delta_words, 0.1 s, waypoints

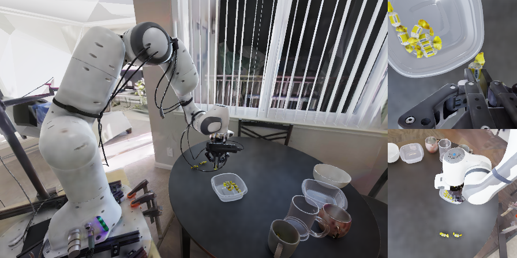R 119 542 708, -2 100 -2, -99 -2 12, 13. Camera 663, 0 41 91, 100 1 0

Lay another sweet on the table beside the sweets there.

R left 33 down 3 away 38 tipaway 1 cw 15 tipright 1 close 13
